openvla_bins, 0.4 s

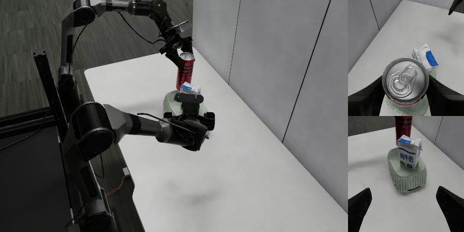R 44 2 1020, -2 -21 98, 100 0 2, 99. L 44 -196 1200, 48 88 4, -73 42 -54, 56. Camera 912, 0 -74 -67

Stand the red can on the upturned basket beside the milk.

128 128 128 128 128 128 255 124 144 141 127 129 129 98
